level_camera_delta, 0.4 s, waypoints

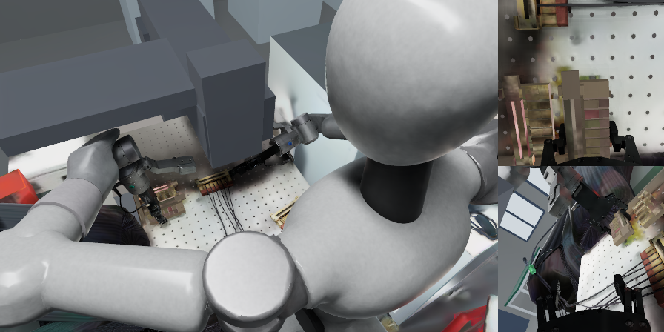R -30 713 590, -78 3 -62, -39 76 52, 70. L -248 788 507, 16 98 8, 43 0 -90, 53. Camera 816, 0 76 65, 100 0 0

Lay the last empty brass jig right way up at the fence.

R500501501500500500501 L498508496500500500459
